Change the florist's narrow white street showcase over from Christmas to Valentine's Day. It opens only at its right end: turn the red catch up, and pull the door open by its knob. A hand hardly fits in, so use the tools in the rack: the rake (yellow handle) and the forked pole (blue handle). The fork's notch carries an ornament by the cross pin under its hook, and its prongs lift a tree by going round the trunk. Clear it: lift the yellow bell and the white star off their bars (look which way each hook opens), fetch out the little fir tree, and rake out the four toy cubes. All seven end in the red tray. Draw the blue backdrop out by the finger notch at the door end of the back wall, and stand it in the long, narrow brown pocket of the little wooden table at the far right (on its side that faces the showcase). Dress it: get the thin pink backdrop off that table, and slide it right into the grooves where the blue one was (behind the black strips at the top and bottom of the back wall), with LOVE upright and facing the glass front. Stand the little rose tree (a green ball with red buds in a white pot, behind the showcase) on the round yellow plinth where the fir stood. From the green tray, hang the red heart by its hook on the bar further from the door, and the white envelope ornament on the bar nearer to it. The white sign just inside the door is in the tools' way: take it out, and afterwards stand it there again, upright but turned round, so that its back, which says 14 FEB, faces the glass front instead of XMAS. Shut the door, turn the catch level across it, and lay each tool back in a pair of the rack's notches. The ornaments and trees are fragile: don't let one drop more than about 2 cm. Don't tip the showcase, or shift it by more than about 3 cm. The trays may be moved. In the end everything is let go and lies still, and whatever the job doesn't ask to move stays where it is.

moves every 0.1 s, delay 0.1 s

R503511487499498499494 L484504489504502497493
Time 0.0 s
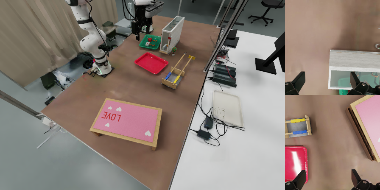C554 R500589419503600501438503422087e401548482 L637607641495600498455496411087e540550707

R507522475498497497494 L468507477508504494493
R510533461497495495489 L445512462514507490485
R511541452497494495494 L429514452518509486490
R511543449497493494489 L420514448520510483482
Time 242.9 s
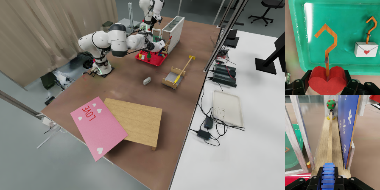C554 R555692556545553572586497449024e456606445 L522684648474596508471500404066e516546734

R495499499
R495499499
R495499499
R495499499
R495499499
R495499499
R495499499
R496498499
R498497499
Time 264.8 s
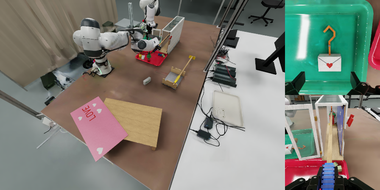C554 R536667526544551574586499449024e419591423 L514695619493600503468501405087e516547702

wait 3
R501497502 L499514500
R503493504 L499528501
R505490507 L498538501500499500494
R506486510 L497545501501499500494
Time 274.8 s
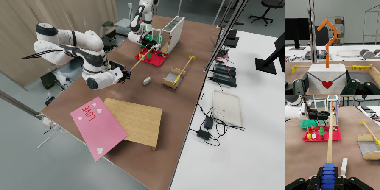C554 R471656418544549575586499449024e343599432 L538665522586507449449500414064e517591647

hold
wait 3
L496498494
L492495487
L488494481
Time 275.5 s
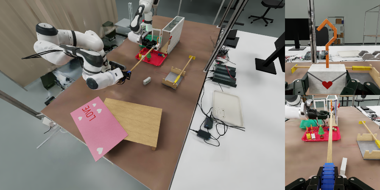C554 R471657418545549575586499449024e343599432 L538665521586507449449500414064e517592647

L486495478
L487499479
L489502480
L491504483
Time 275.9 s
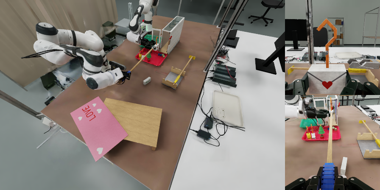C554 R471657418544550574586500449024e343598432 L534662516586507449449498414064e515595646

L493504485
L495504489
L497503492
L498502494
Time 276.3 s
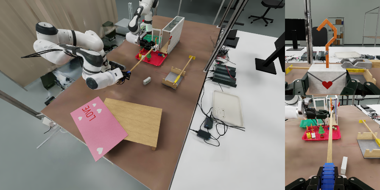C554 R471657418544550574586500449024e342598432 L533663514586507449449498414064e513598645

L498501495
L498500495
L498501495
L498501496
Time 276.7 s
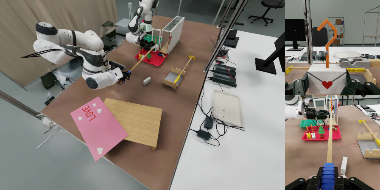C554 R471657418545550574586499449024e342598432 L533663513586507449449499414064e513599644

L499502498
hold
hold
hold
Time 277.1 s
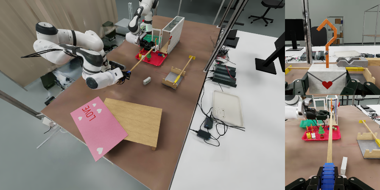C554 R471657418545550574586499449024e342598432 L533663512586508449449500414064e513599644

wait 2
L497501497
L494502494
L492503491
L491503489
L492503488
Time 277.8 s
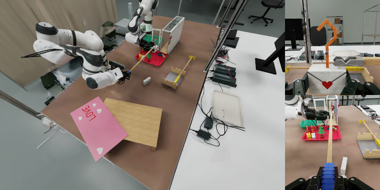C554 R471657418545550574586499449024e342598432 L531664511585508448448500414064e512601644

L493502487
L493502486
L493502485
L493503486
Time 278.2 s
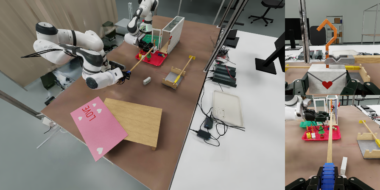C554 R471657418545550574586499449024e342598432 L529664507585508449448500414064e510605642

L494505488
L496506491
L498507494
L499504496
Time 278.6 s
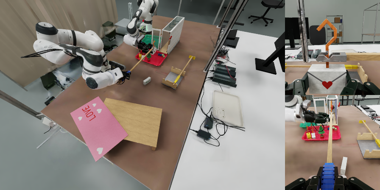C554 R471657418545550574586499449024e342598432 L527666505585509449449500414064e508609642

L500502497
L499499497
L499498498
L499498498
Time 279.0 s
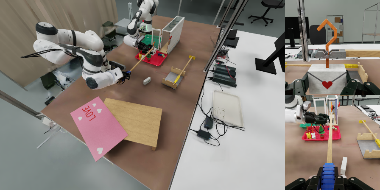C554 R471657418545550574586499449024e342598432 L528667505586509449449500414064e508611641

L499498498
L499498498
L499499499
hold
hold
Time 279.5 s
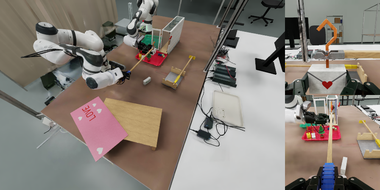C554 R471657418545550574586499449024e342598432 L527667504586508449449500414064e508611641

hold
hold
hold
L500500500500500500523
L500500500500500500523
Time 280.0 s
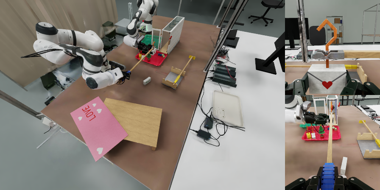C554 R471657418545550574586499449024e342598432 L527667504586508449449500414064e508611641

L500500500500500500523
L500500500500500500516
L500500500500500500506
hold
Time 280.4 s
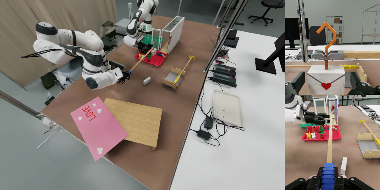C554 R471657418545550574586499449024e342598432 L527667504586508449449500414087e508611641

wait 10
L488498512500499501500
L477496523500498502500
L470492533502499503500
L468487542504498505500
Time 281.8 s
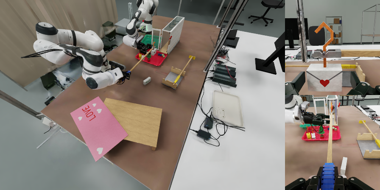C554 R471657418545550574586499449024e342598432 L522667505585508448448501415087e507609642

L486471560510498511500
L506455575516498517500
R509505513 L529442587521497522500
R518510527 L545435595524498524500
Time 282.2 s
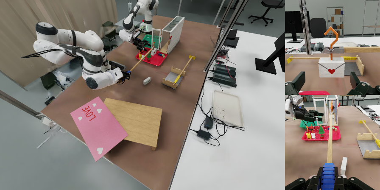C554 R471657418545550574586499449024e342598432 L517660517584526453450503413087e511593649

R528515542 L557438598524499524500
R533518551 L563445600524500523500
R536519555 L568457599523499522500
R538519556 L569465597522498521500
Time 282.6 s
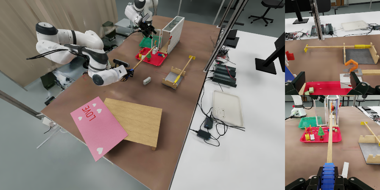C554 R478661431545549575586497450024e343598431 L534640537572559464450508414087e524566669

R539518556 L571473594521497521500
R539517556 L570478590520496521500
R540514557 L570482588518496521500
R540512558 L569485585516496522500
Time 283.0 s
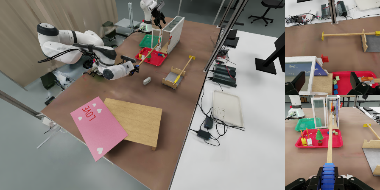C554 R488664447545549575586497450024e347598429 L553630556557579478451512414087e526553688

R540509559 L569488583514497523500
R540508560 L568490581513497524500
R540505559 L566492580511498525500
R539503558 L563494581511498526500
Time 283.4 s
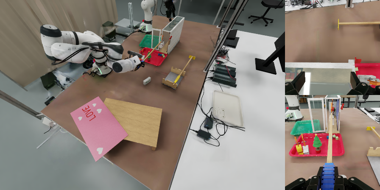C554 R499666465545548575586498450024e355598423 L577623577537592490450510414087e524548700

R539501557 L552494573509499524500
R538499555 L543494564508500523500
R537498553 L527496549506500519500
R535498550 L515498537505500517500
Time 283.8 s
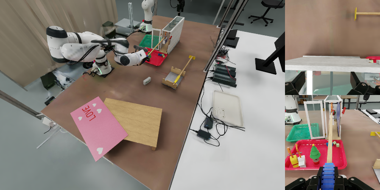C554 R509665483545547576586498450024e368598418 L598620598516599497450505414087e526548704

R532498545498500502490 L505501524504500514500
R530498541497501502490 L500503517503501512500
R527499534497501502490 L497504513503500510500
R525499529497501502490 L495504511502500509500
